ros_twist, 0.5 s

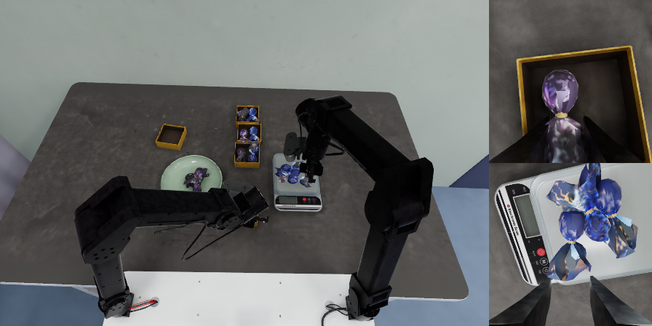R 344 -196 121, -2 0 -100, 98 -22 -2, 31. L 247 4 26, 44 -8 -89, -20 -98 -1, 26. Camera -105 -11 827, 55 0 -83, 1 -100 0

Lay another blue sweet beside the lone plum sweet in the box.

right_twist: {linear: {x: 0.000, y: 0.000, z: 0.000}, angular: {x: 0.00, y: 0.00, z: 0.00}}
right_gripper: {position: 0.031}
left_twist: {linear: {x: 0.005, y: 0.006, z: 0.081}, angular: {x: 0.00, y: 0.00, z: 0.00}}
left_gripper: {position: 0.025}
